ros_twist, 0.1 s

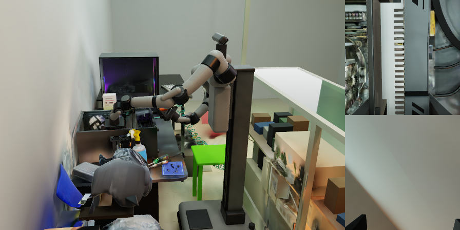R 324 -64 245, 73 1 68, 56 56 -61, 64. L 589 76 126, 1 -37 -93, -100 -5 1, 36. Camera 431 1800 863, -9 -94 -34, -100 10 0

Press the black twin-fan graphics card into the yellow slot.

right_twist: {linear: {x: 0.000, y: 0.000, z: 0.000}, angular: {x: 0.00, y: 0.00, z: 0.00}}
right_gripper: {position: 0.064}
left_twist: {linear: {x: -0.006, y: 0.001, z: 0.007}, angular: {x: 0.00, y: 0.00, z: 0.00}}
left_gripper: {position: 0.060}
